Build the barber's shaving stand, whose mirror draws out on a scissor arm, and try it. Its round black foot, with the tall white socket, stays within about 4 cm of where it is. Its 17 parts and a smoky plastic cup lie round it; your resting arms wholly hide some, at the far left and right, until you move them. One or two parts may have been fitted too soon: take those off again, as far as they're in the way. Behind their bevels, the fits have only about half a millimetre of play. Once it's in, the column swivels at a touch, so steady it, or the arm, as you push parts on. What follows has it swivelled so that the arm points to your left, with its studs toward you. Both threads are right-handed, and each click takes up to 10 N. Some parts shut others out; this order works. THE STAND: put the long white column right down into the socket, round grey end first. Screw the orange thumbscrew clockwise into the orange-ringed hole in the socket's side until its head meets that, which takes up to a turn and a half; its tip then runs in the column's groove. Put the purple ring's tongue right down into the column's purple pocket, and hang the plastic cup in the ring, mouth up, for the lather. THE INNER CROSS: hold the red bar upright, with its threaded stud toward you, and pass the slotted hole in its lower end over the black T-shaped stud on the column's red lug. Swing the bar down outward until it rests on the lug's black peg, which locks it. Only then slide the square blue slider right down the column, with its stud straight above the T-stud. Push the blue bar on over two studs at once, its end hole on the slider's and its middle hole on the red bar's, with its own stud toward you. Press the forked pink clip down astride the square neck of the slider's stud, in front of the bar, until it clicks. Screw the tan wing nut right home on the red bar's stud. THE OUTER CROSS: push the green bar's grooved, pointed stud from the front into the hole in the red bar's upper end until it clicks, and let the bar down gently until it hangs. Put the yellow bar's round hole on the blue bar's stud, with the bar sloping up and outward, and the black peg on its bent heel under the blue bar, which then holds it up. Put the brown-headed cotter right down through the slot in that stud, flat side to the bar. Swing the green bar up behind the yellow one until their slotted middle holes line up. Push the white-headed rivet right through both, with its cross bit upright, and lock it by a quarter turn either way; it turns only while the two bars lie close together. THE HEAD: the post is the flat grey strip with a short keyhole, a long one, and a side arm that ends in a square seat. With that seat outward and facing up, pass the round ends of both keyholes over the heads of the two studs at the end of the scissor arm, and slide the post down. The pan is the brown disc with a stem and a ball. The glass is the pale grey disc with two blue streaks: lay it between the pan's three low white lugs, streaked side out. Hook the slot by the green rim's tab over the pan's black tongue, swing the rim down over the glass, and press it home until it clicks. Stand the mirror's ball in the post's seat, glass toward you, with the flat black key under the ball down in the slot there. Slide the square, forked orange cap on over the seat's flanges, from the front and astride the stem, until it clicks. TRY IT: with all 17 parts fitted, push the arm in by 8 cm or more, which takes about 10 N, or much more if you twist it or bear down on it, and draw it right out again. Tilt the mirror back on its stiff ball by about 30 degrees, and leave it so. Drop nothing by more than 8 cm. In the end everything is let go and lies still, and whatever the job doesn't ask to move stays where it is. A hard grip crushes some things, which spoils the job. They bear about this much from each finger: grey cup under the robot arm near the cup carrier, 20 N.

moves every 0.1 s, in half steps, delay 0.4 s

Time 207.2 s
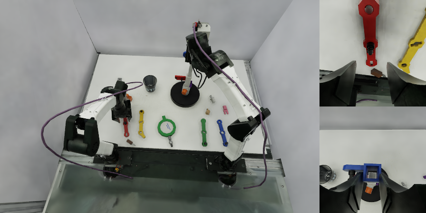C562 R538640400507545589600497493028 L448716348498599510599500516053

R500506436
R507500417506502504490
R516492431506504508490
R517516449504504508490
R517538473506506508490
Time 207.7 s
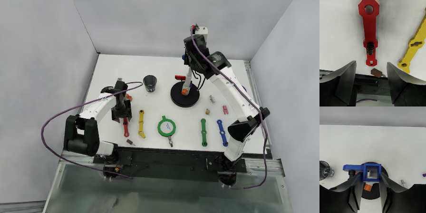C562 R537644398507547588600494495028 L448716348498599510599500516053

R517566473506506506490
R513536483511506509490
R505520486517504513490
R503514486519504517490
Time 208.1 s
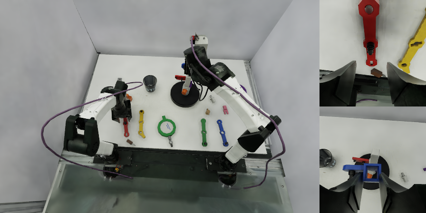C562 R537647387504548588600494499028 L448716348498599510599500516053

R507534478517502515490
R507520484515504513490
R503522488515504513490
R501526488515504515490
